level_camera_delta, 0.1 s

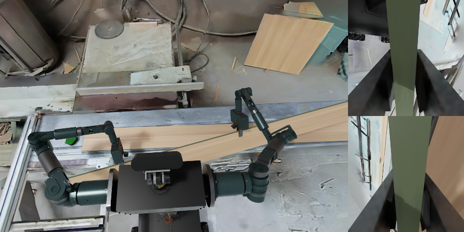R 437 1206 508, 17 78 -60, -21 63 75, 15. L -315 1199 299, 17 79 -59, 22 -61 -76, 15. Camera 1328, 0 88 47, 100 0 0

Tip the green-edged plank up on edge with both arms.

R501492500500500501485 L501489500500500501485
